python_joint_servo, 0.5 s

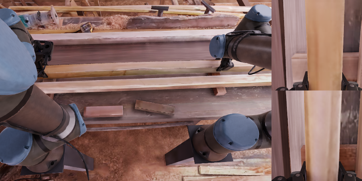R joints -88 -86 -137 -47 91 92, 365 -465 68, 0 0 -100, -100 0 0, 48. L joints -64 -83 -139 -47 91 116, 364 388 67, -1 1 -100, -100 -1 1, 47. Camera -111 0 757, 45 -5 -89, -6 -100 3
right.servo_j([-1.533, -1.493, -2.383, -0.824, 1.596, 1.608])
right.gripper.move(0.048)
left.servo_j([-1.113, -1.449, -2.425, -0.819, 1.591, 2.024])
left.gripper.move(0.047)

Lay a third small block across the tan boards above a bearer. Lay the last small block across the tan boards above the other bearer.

right.servo_j([-1.480, -1.369, -2.346, -0.986, 1.594, 1.682])
right.gripper.move(0.088)
left.servo_j([-1.139, -1.321, -2.387, -0.982, 1.588, 2.003])
left.gripper.move(0.088)
